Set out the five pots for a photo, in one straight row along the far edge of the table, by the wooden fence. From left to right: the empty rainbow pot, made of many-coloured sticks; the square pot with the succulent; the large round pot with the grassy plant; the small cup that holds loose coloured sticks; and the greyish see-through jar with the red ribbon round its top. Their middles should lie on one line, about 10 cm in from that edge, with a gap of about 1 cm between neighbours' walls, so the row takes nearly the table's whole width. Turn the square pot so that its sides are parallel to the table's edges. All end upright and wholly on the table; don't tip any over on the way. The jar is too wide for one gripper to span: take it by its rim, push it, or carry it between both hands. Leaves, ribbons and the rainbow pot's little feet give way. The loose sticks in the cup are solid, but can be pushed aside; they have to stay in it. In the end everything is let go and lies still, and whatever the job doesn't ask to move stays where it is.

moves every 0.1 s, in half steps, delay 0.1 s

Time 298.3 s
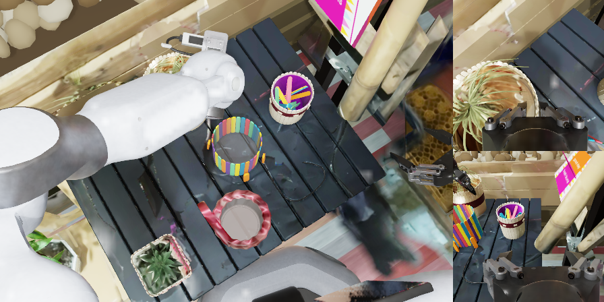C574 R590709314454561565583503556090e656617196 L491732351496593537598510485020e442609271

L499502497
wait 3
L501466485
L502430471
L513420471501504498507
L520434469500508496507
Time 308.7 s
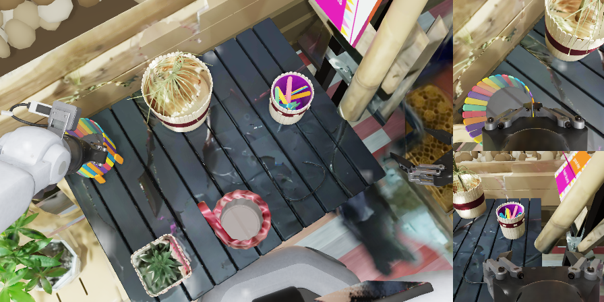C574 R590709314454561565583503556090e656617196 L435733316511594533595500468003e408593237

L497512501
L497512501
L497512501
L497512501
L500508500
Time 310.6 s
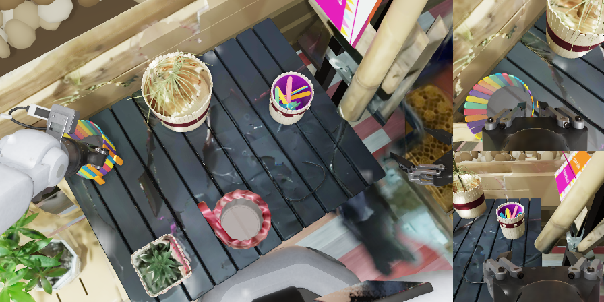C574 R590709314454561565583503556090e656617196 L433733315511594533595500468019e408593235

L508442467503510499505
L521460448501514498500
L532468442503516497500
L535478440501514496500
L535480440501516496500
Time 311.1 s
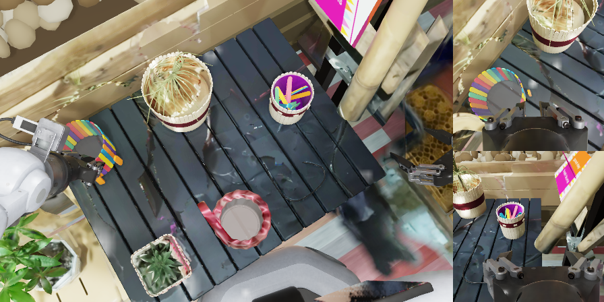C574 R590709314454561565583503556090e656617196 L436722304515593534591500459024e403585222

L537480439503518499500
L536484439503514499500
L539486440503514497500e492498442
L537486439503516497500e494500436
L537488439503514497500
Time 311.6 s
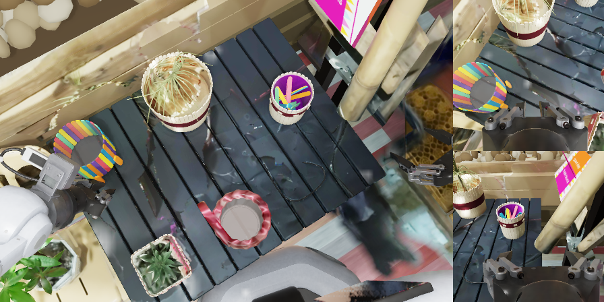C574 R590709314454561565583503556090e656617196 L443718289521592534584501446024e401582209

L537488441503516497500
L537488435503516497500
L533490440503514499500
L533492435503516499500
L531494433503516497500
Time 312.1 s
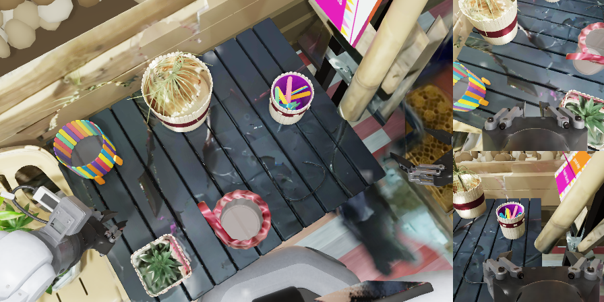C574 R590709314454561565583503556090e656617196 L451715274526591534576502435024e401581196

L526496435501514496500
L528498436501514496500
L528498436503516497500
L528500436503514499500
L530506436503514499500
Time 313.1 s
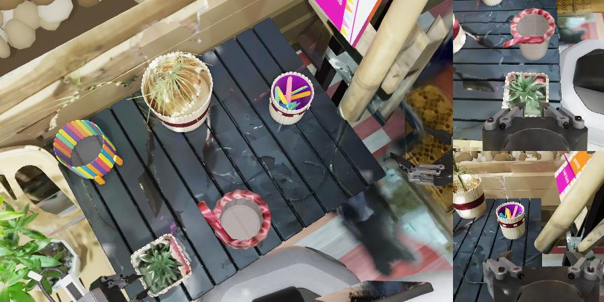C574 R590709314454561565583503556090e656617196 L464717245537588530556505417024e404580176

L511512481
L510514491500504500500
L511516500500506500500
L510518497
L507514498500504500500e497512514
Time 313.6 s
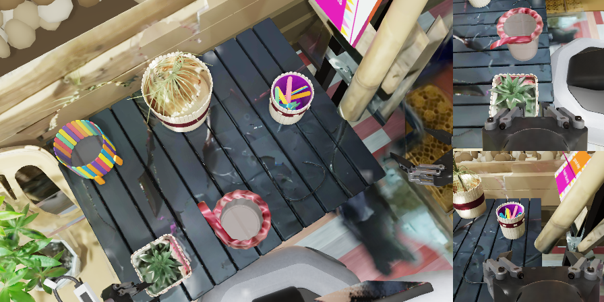C574 R590709314454561565583503556090e656617196 L467721242539587529552505415024e403581182

L506512496e498512506
L505510498
L504510500502502501500
L504510500
L505510498500504500500
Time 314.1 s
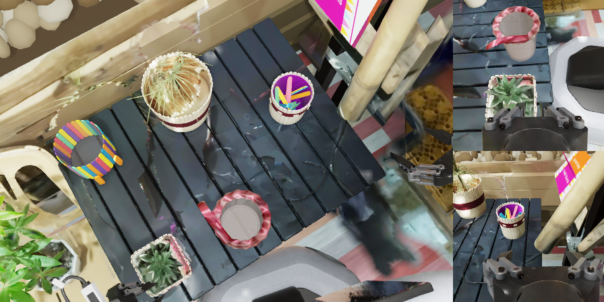C574 R590709314454561565583503556090e656617196 L469724242540587529550505414024e402583185

L503506499
hold
hold
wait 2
L504508501
L509516503
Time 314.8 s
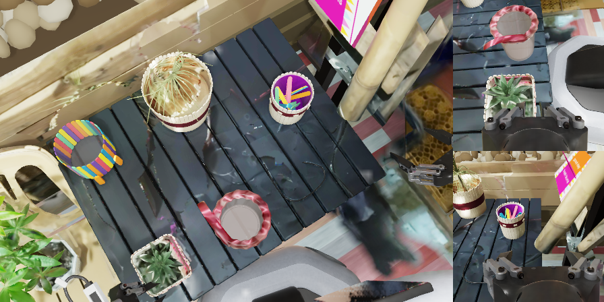C574 R590709314454561565583503556090e656617196 L469725242540587528549505413024e401585188

L512526507
L515530506
L511528504
L509524505
L506520507
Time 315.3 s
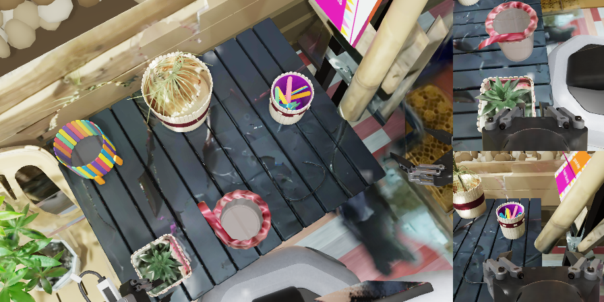C574 R590709314454561565583503556090e656617196 L472731243540587528549505413024e401589197

L504514506
L503512503
L503510503
L503508503
L503508503
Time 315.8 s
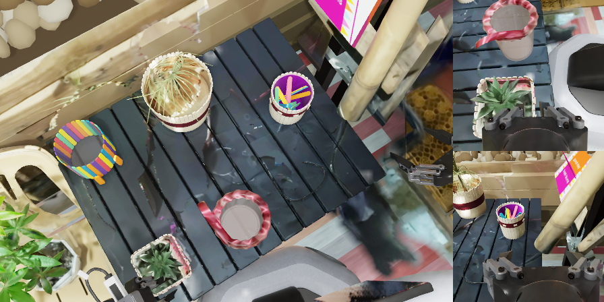C574 R590709314454561565583503556090e656617196 L474734244540587528549505413024e401591201

L502508505
L501506503500500500476
L501504503500500500476
L499502502500500500485
hold
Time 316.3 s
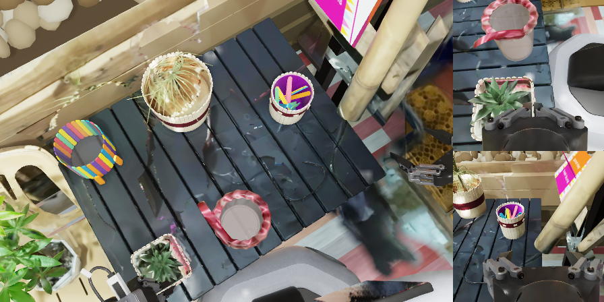C574 R590709314454561565583503556090e656617196 L474736244540587527549505413004e401592202

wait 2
L499484502
L499468502
L503448503
L505440504
L506460507
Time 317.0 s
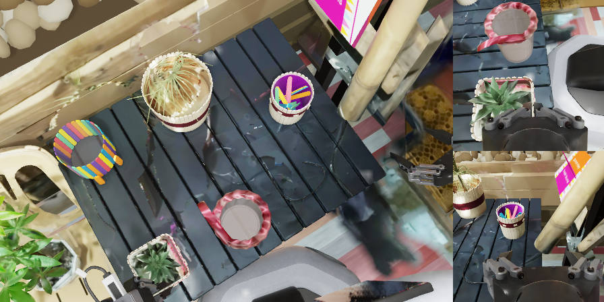C574 R590709314454561565583503556090e656617196 L473729244540588527548505413004e401589198

L506482507
L503494503
L502496501
L504498501
L504498501
L503498503
L502498501
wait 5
L497496531
L490496560
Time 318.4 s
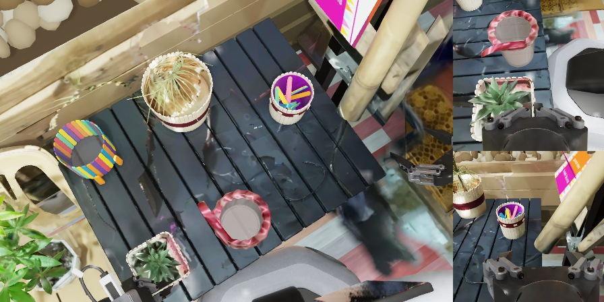C574 R590709314454561565583503556090e656617196 L474726245541587527549504413004e401587195

L486494572
L482496570
L482496570
L483496575
L484496573502498501497e502512524
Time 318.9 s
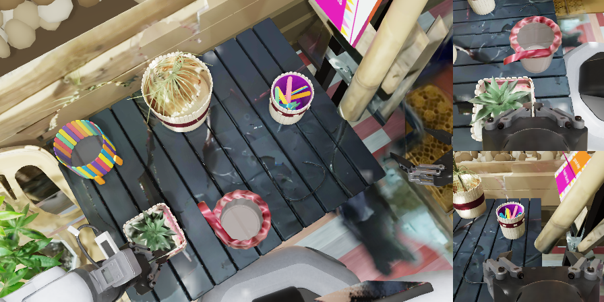C574 R590709314454561565583503556090e656617196 L471725262541587527549505413004e401588203

L481498574e502514524
L482498570
L484498571
L483496575
L483496575
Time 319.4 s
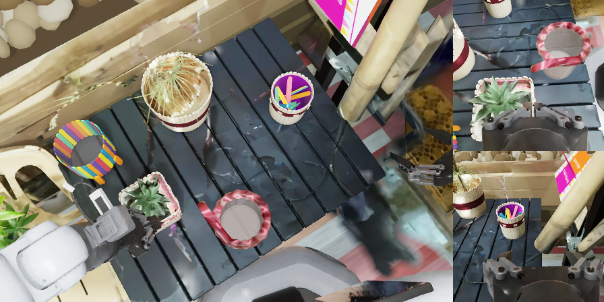C574 R590709314454561565583503556090e656617196 L468725277541587527549504413004e401590210

L479498575
L477500575
L475498572e507516528
L473500573502498501497e507518526
L472506571
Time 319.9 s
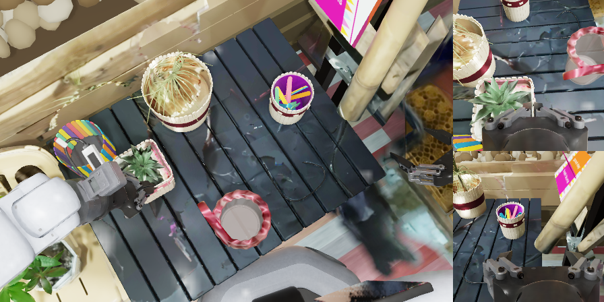C574 R590709314454561565583503556090e656617196 L464724294541587527549505413004e403593220

L472504569
L470504570
L468506574
L469506572
L469510565e517524530
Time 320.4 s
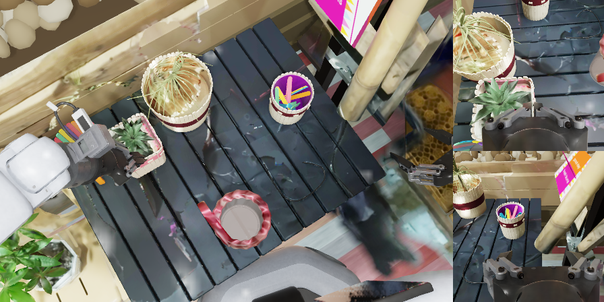C574 R590709314454561565583503556090e656617196 L458726310540587527549504413004e406596229

L473514556e516526527
L477514551
L482510542
L488506527
L491510518
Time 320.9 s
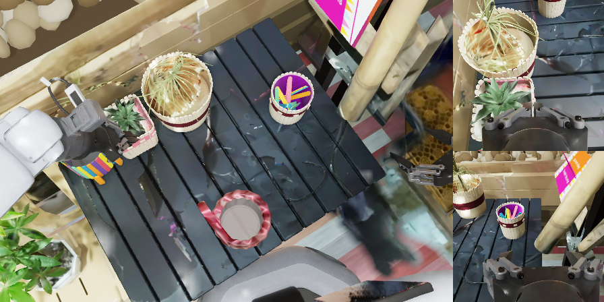C574 R590709314454561565583503556090e656617196 L453730321540587528550505413004e410601237

L496516511
L499516508
L499512508
L499508508
L499508508
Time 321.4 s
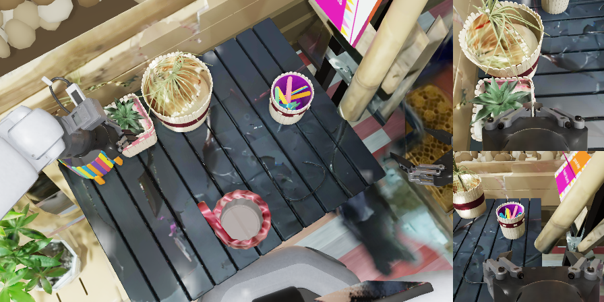C574 R590709314454561565583503556090e656617196 L452733322540587528550505413004e412603239

L499508508
L499508508
L499506508
L500502506
hold
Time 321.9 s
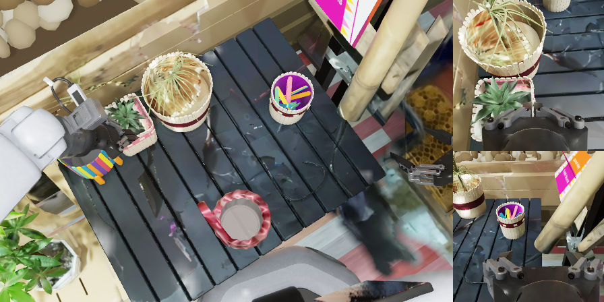C574 R590709314454561565583503556090e656617196 L452736323540587528550505413004e413605240

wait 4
L500500500500498500518
L500500500500498500518
L498500499500500500515
L497502497
L497502497
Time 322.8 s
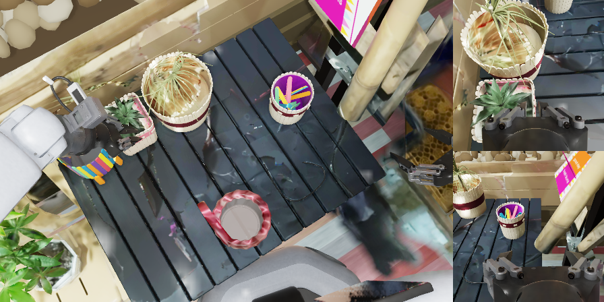C574 R590709314454561565583503556090e656617196 L452735324540587529550505414020e413605240

L498502495
L498502495
hold
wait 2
R489504513498496499460 L489476490
R476506525497492497460 L477448481
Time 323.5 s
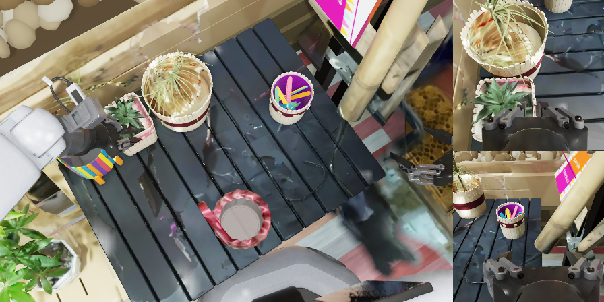C574 R589710314454561564583503556085e657618197 L451735323540587528550505414020e412604239

R478502524499492497460 L476450489
R469508531497490497461 L491458497
R459516542494486493472 L498460495
R453508553496486494485 L492458497
R453510551496486494500 L499446502
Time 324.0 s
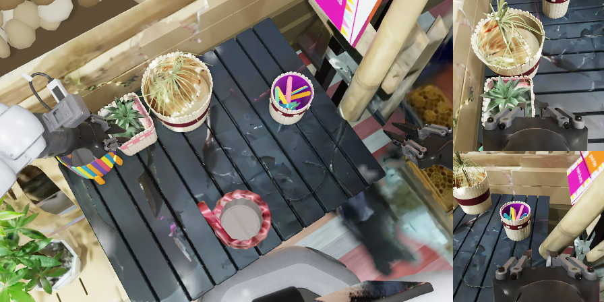C574 R582712323451565558577502564023e658624209 L448724321540587528550505414020e408597233

R452514550493484495500 L505432504
R456512550495484496500 L509428510e485478471
R458512550496484494500 L506458507e492494480
R455516552495484492500 L504486506
R457510552496486494500 L501502498
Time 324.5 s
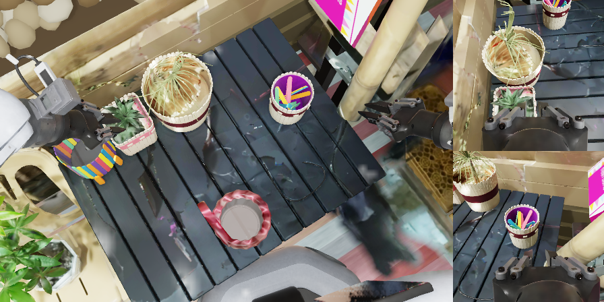C574 R570715335447571547568503573022e657633229 L448712321540587529550505414020e405593229

R457512552496486494500
R457516552494484493500e480514595
R458512550496486494500e479510590
R463516548496486494500
R464520540494488493500
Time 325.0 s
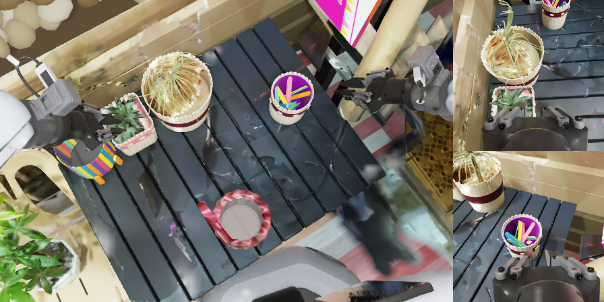C574 R558719348445576535557503582022e651638251 L448712321540587528550505414020e405593228

R467516537496490494500
R472512530497492497500
R484508520499494497500e490494539
R487510512499496497500e494490534
R490514509497496497500
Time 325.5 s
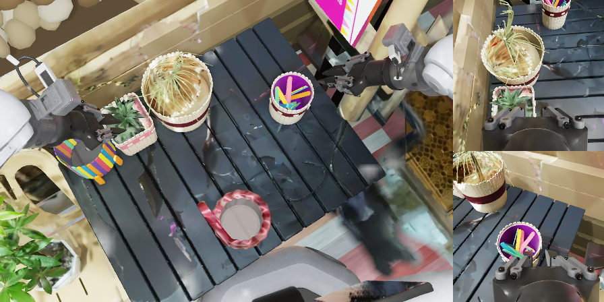C574 R552721354445578530551503586022e645640262 L448712321540587528550505414020e405593228

R490512511496496499500
R490510509
R491508507501496498500
R490508503e497492520
R492506505e499490521
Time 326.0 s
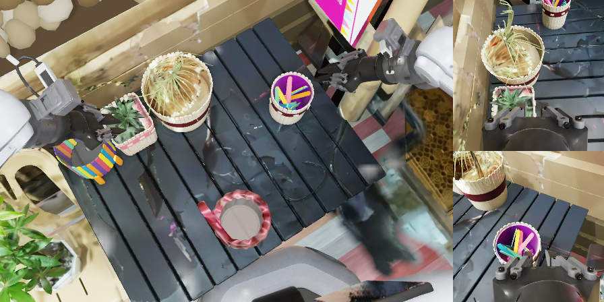C574 R550724356445579527549504587022e643640267 L448712321540587528550505414020e405593228

R498508506499498497500
R495506507
R496504505
R496502499
hold
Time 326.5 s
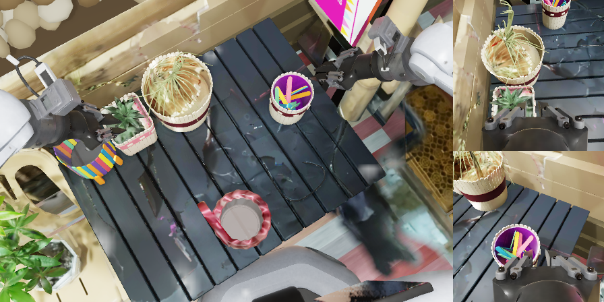C574 R549725357446580526548504588022e642639270 L448712321540587528550505414020e405593228

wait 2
R488518504
R478534509
R473540509
R481532512
R485526512
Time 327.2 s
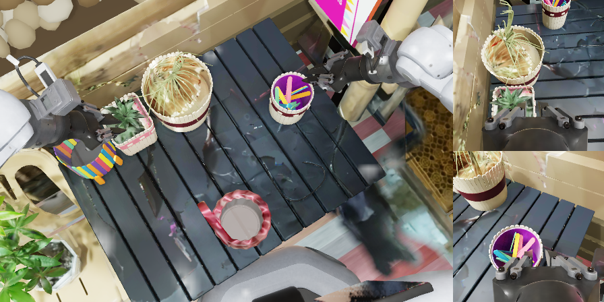C574 R544730359446580526548504588022e637642272 L448712321540587528550505414020e405593228

R486522508e485500518
R490518505e489498517
R493514506
R493512506
R490512503
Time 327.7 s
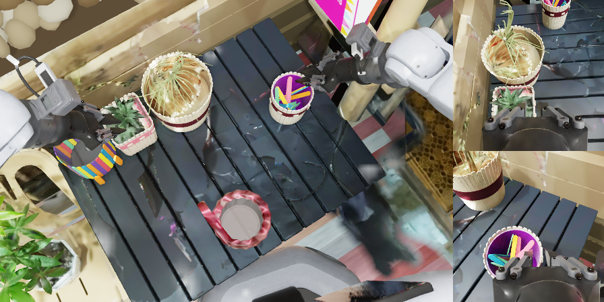C574 R542735360446580526548504588022e634643275 L448712321540587528550505414020e405593228

R492512504
R494508504
R497504503500500500478
R497504503500498500478
R499504502500498500488e500494511
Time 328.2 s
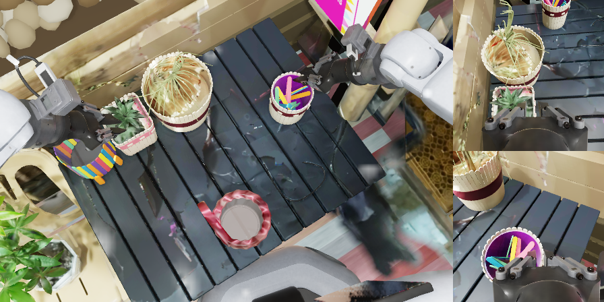C574 R540737361446580526548504588010e632644276 L448712321540587528550505414020e405593228

R500502500500500500493e501494509
R504502500498500499493
R504502500498500499493
R504502500
R504502501
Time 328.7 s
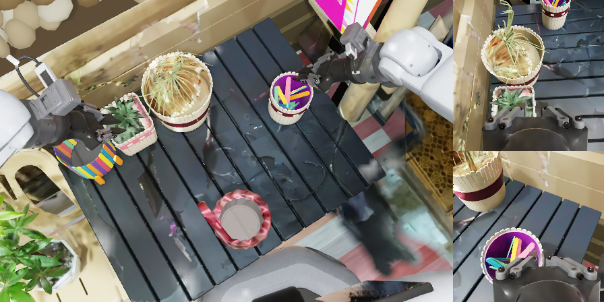C574 R540737361445580525547504588008e632643277 L448712321540587528550505414020e405593228

R504502501
R504502500
R503502499
hold
R504502500
R504502500
hold
R502486501
R502470501
R499450502
R499438504
R499458504
